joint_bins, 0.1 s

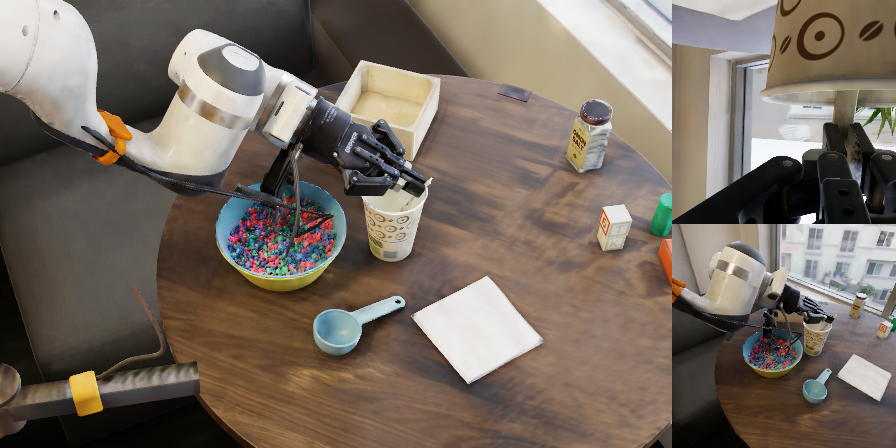R joints 12 13 -7 -113 -96 140 119, 735 -35 136, 71 -59 -39, 63 77 -1, 9. Camera 333 -843 1066, 23 63 -75, 94 -34 0

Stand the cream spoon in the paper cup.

128 128 127 128 128 128 128 0
